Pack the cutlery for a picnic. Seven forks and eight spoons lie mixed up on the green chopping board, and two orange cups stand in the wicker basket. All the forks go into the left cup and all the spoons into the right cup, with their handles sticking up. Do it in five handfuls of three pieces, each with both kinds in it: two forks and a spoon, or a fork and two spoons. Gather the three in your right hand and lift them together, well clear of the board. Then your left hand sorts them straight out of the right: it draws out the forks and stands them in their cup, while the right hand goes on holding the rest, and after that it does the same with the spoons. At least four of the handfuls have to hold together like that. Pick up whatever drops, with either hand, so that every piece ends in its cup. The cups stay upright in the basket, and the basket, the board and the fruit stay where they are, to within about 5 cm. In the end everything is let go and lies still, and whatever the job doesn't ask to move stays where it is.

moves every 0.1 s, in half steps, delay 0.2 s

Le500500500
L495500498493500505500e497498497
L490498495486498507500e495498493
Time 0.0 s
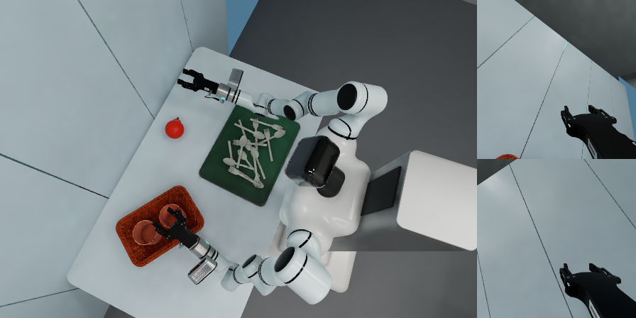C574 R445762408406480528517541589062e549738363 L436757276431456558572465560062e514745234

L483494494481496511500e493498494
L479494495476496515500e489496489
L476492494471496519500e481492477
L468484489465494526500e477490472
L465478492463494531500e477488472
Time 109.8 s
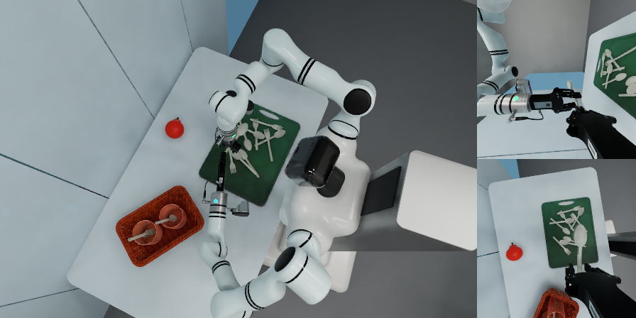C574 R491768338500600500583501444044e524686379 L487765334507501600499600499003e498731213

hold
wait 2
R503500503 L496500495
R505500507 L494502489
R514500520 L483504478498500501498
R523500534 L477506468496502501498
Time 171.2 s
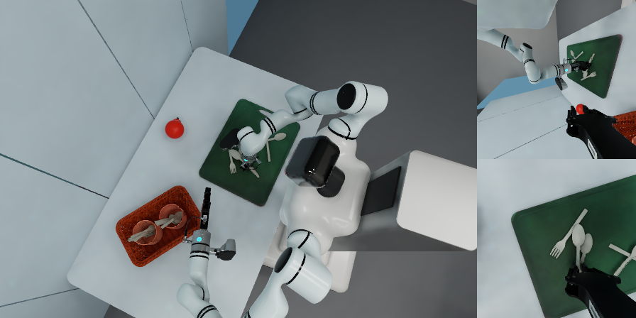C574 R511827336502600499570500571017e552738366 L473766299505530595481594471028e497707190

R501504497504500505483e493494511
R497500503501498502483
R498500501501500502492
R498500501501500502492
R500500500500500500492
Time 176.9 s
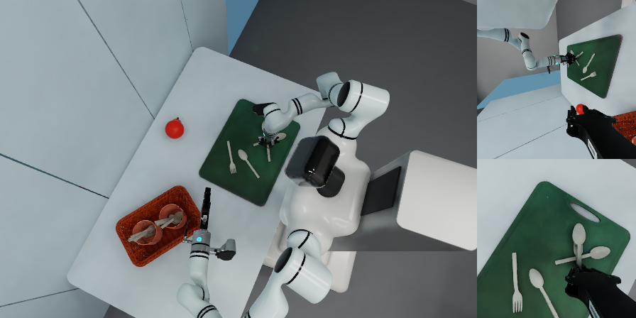C574 R532826361501600504600498509011e578738377 L473766299505530595481594471028e497707190

hold
hold
hold
R500504500496500500500
R500508500491500499500
R501510502489500500500
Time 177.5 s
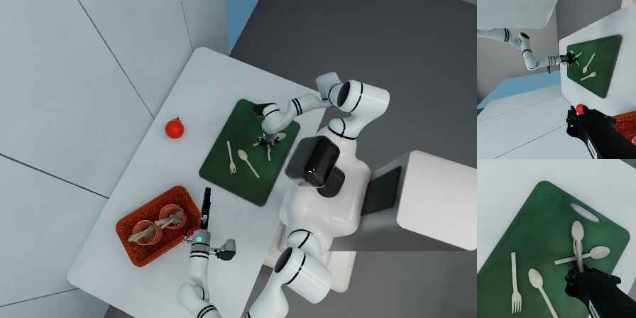C574 R532827360502600502600498509017e578738377 L473766299505530595481594471028e497707190

R503510501489502498500
R503506503493502498483
R501502502498502501483
R500500500500500500492
R500500500500500500492
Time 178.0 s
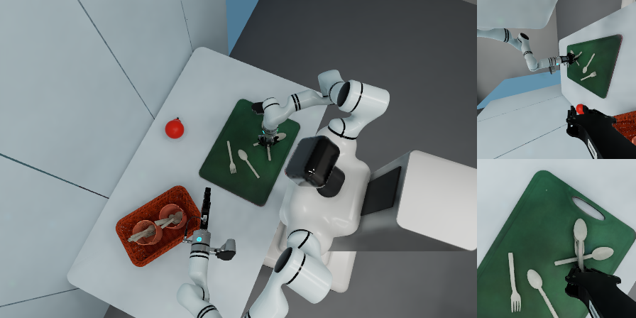C574 R532829360502600495600498509009e579737379 L473766299505530595481594471028e497707190

R500500500500500500492
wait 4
R500492500
R500482500
R492460496500498500492
R485444493501494502492
R470440488501486502492
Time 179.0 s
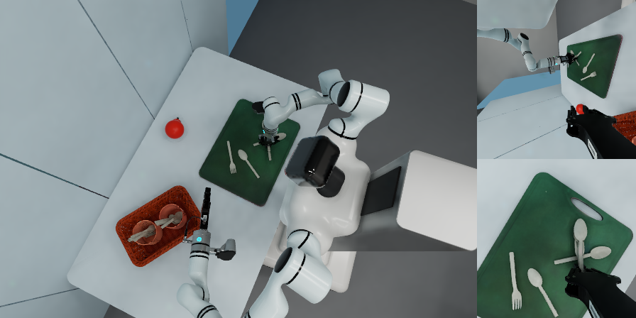C574 R532825360503600495600497509009e577736380 L473766299505530595481594471028e497707190

R464440484501484502492
R461446482501484504492
R461450481501482502492
R456446478501482502492
R452442473501480504492e436492490
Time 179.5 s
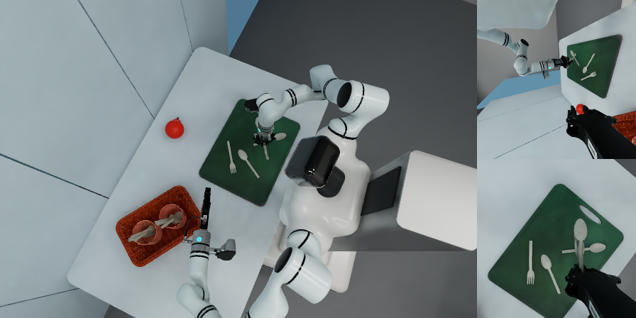C574 R525811356503600496598498522009e568734382 L473766299505530595481594471028e497707190

R470466483501486502492e462496489
R471466481501486502492
R466454478501484502492
R453444473501480502492
R473466485501486502492
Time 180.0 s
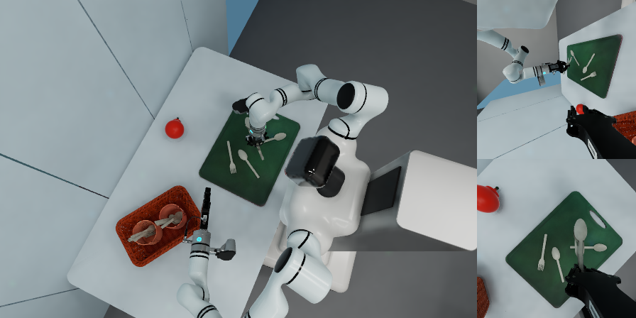C574 R516799351502600497594499535009e555731380 L473766299505530595481594471028e497707190

R471466485501486502492
R465454481500484500492e443458502
R452444475501480504492e434446499
R469464490503488503492
R472464487503488501492
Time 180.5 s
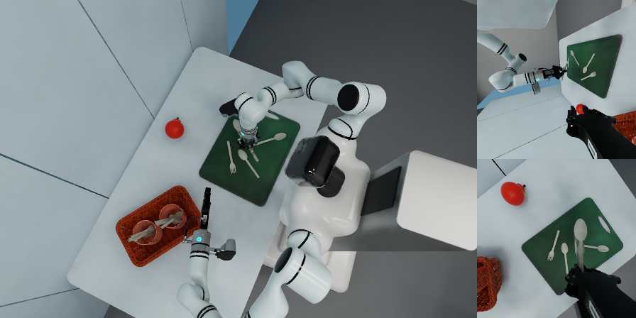C574 R507788346502600498587500549009e543724379 L473766299505530595481594471028e497707190

R466452483503484501492
R454442475501480504492e445438491
R473466485501488502492e467450502
R467464491501488502492
R465452486503484501492
